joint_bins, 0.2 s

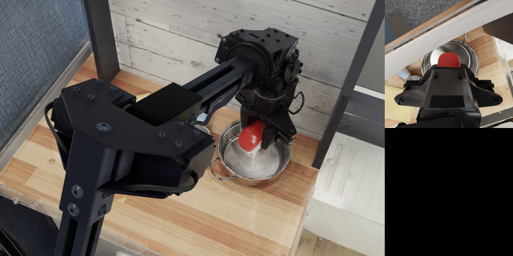R joints -10 31 -4 1 61 15, 381 -72 59, -1 1 -100, -47 -88 0, 29. Camera 5 -133 617, 52 22 -83, 39 -92 0

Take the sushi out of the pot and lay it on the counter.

129 127 125 126 132 128 82
